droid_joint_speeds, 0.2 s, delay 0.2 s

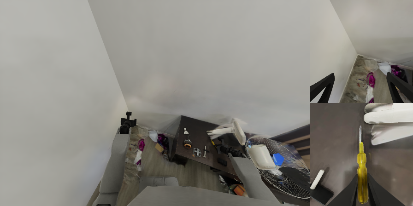R joints 19 -28 -12 77 -10 -28 25, 406 -534 51, 54 5 -84, 10 -99 0, 16. L joints -6 8 1 -97 -1 39 0, 591 300 219, 78 10 -62, 0 -99 -16, 89. Torso joints -30. Base. Camera 158 59 958, 66 0 -75, 1 -100 0

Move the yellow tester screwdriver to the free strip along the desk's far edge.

[0.01, 0.00, 0.00, 0.01, 0.00, 0.00, -0.01, 1.00, 0.00, 0.00, 0.00, 0.00, 0.00, 0.00, 0.00, 0.01, 0.000, 0.000, 0.000, 0.00]
